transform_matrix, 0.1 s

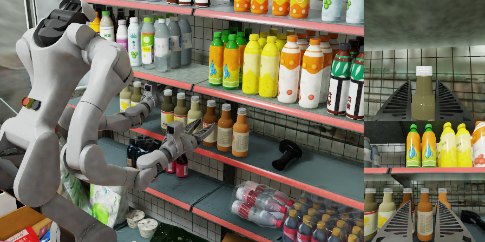R 405 -256 158, 98 0 18, 0 -100 0, 60. L 712 186 153, 97 18 16, 18 -98 -1, 60. Camera -917 -1224 822, 72 59 -37, 64 -77 0
right matrix: -0.175 0.003 0.985 0.405 -0.004 -1.000 0.002 -0.256 0.985 -0.003 0.175 0.158; gripper: 0.060
left matrix: -0.156 0.184 0.970 0.712 -0.035 -0.983 0.181 0.186 0.987 -0.005 0.160 0.153; gripper: 0.060

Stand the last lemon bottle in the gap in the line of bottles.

right gripper: 0.061
left matrix: -0.165 0.183 0.969 0.714 -0.034 -0.983 0.180 0.185 0.986 -0.003 0.168 0.158; gripper: 0.037
